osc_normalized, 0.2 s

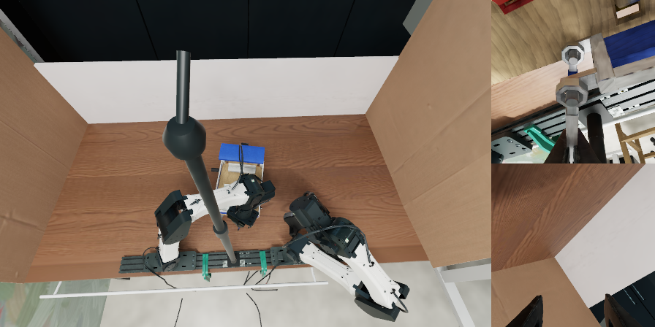R 139 -272 281, 78 -18 -60, 56 63 54, 42. L 105 -30 128, -23 15 -96, -53 -85 0, 4. Camera -149 -35 1010, 51 -3 -86, -5 -100 0

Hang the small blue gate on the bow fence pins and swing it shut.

[0.000, 0.000, 0.000, 0.000, 0.000, 0.000, 0.13, 0.021, 0.027, -0.003, 0.002, 0.000, -0.196, 1.00]
